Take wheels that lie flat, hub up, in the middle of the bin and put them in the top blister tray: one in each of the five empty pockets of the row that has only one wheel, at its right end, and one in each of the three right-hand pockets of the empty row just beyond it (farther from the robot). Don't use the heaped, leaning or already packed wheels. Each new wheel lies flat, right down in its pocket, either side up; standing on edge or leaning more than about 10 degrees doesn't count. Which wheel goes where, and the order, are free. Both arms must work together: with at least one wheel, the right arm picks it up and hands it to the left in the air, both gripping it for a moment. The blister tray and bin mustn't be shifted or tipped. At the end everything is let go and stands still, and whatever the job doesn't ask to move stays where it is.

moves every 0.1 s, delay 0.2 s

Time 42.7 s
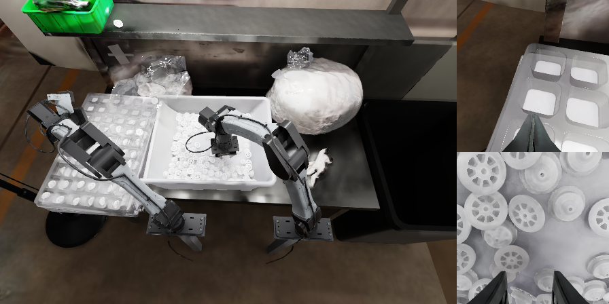C562 R497714360504600498599496513033 L349691403487548587599498516000

R491495501
R492496501
R495498500
hold
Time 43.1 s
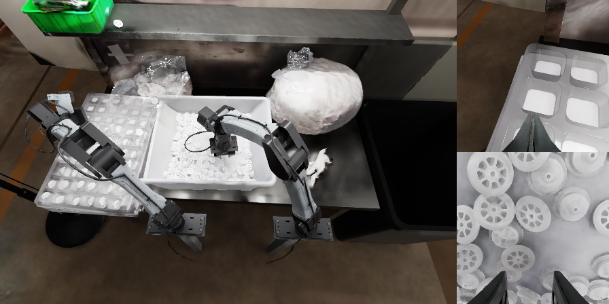C562 R495713360502600499599498512033 L349691403487548587599498516000

hold
hold
hold
hold
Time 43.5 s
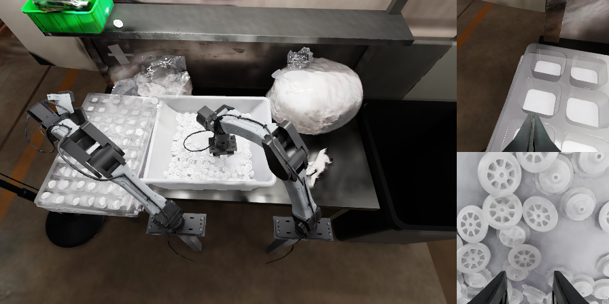C562 R494713360501600499599499511033 L349691403487548587599498516000

R498505499
R497510498
R497510497
R500512496
R502513496
R504515495
R507515493497500497500
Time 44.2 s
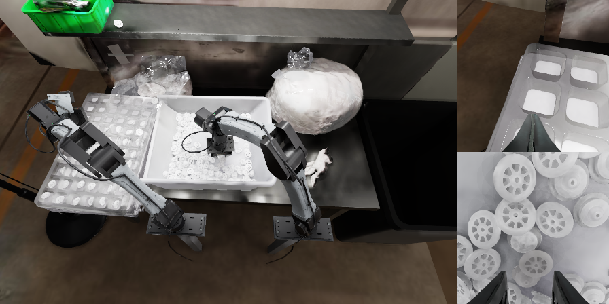C562 R492714361499600501599501512033 L349691403487548587599498516000

R507516493497500497500
R507516493498500498500
R507516494498500498500
R508513493497500497500
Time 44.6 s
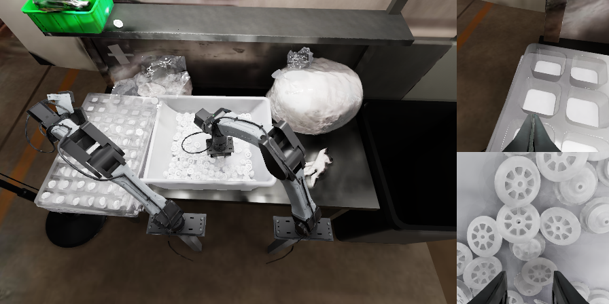C562 R491717361499600501599501512033 L349691403487548587599498516000

R507510494498500497500
R507509494498500498500
R507508494
R507508494498500498500
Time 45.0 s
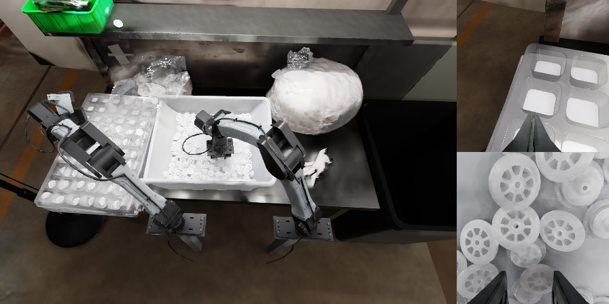C562 R491718361500600500599500512033 L349691403487548587599498516000

R507507494498500498500
R505505496
R503502498
hold
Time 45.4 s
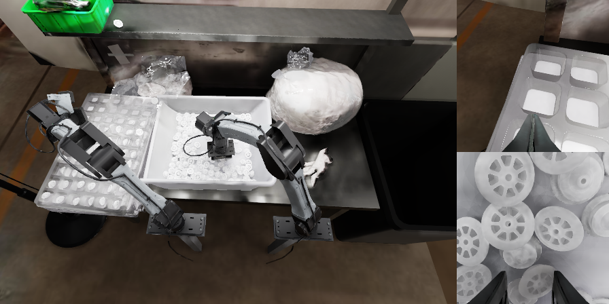C562 R493720359501600499599499512033 L349691403487548587599498516000

hold
hold
hold
hold
